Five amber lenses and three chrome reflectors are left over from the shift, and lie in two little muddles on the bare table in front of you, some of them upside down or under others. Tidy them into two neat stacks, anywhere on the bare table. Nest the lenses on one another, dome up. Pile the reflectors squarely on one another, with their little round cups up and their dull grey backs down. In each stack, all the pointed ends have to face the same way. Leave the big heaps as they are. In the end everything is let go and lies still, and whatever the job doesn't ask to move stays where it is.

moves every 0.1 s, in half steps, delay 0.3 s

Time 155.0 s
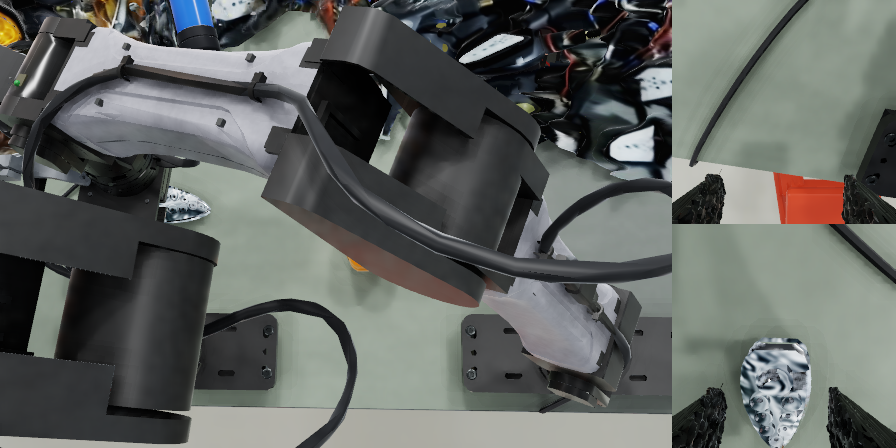C577 R449666295491600499513502599050 L413653263500600500599500516055

R596388496480646484510
R595396490478648484507
R596402484479646480510
R596404484479646478507
R572422482484606485500
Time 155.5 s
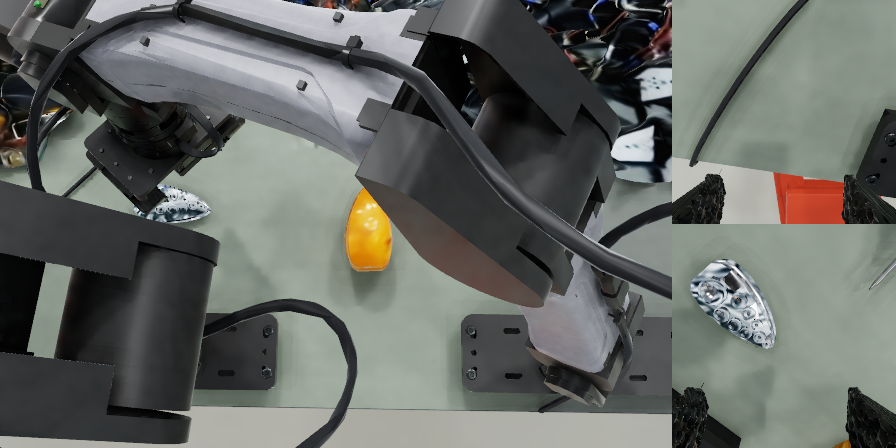C577 R462653298498600494575505566066 L413653263500600500599500516055

R546438480489564492500
R526450478494532497500
R518458481496516499500
R515458482498510502500
R515458484498506502500
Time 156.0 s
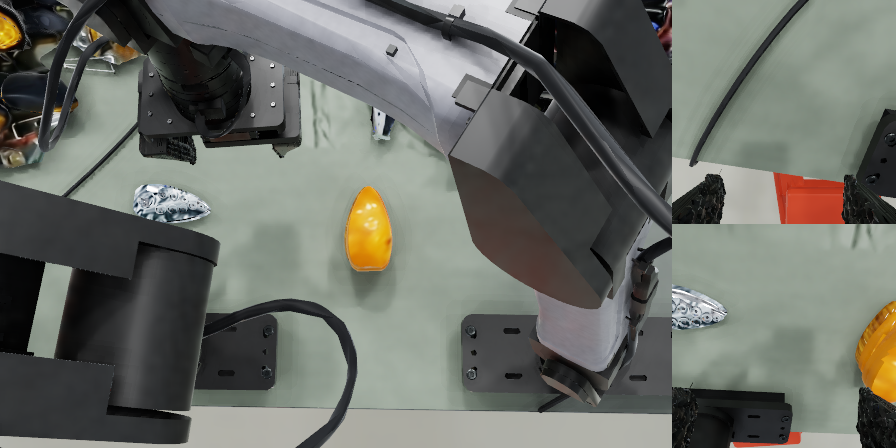C577 R474645298502599487600499506074 L413653263500600500599500516055

R512462488
R510472492
R507490493
R505502497
R500504500
